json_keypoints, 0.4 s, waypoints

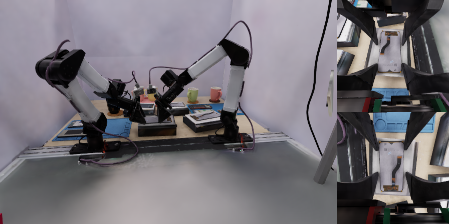R 159 21 74, 0 70 -72, 100 0 0, 85. L 158 98 72, 2 -91 -42, -100 -2 0, 75. Camera -662 72 419, 93 -11 -36, -12 -99 0
{"right": {"points": [159.1, -62.5, 160.2, 106.9, 21.1, 73.9, 211.8, 21.3, 74.4]}, "left": {"points": [155.9, 206.5, 123.3, 110.3, 96.9, 72.4, 205.4, 98.7, 72.3]}}

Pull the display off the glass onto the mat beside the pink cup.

{"right": {"points": [158.0, -62.4, 161.3, 117.3, 21.2, 75.0, 199.4, 21.3, 75.4]}, "left": {"points": [155.9, 206.5, 123.3, 116.9, 97.1, 72.4, 198.9, 98.6, 72.3]}}
